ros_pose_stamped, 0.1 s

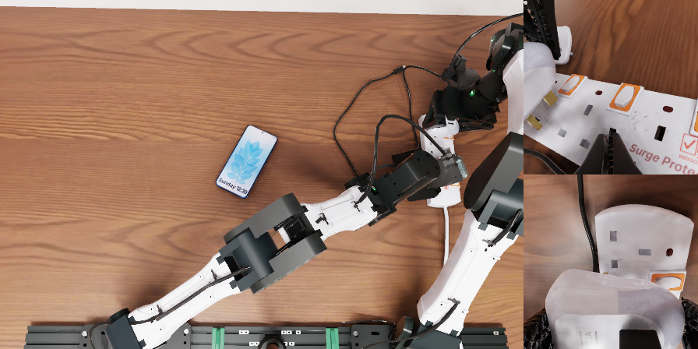R 429 -356 72, -3 22 -97, -3 -97 -22, 68. L 362 -342 36, 52 -73 -45, -85 -39 -36, 0. Camera 29 37 898, 33 -2 -94, 1 -100 2
right_pose: {position: {x: 0.4288, y: -0.3556, z: 0.0719}, orientation: {x: -0.994, y: 0.013, z: 0.019, w: 0.111}}
right_gripper: {position: 0.0685}
left_pose: {position: {x: 0.3619, y: -0.3423, z: 0.0361}, orientation: {x: 0.660, y: -0.536, z: 0.508, w: 0.138}}
left_gripper: {position: 0.0000}

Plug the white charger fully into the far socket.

right_pose: {position: {x: 0.4430, y: -0.3567, z: 0.0766}, orientation: {x: -0.991, y: 0.001, z: 0.003, w: 0.134}}
right_gripper: {position: 0.0279}
left_pose: {position: {x: 0.3615, y: -0.3325, z: 0.0078}, orientation: {x: 0.673, y: -0.545, z: 0.485, w: 0.125}}
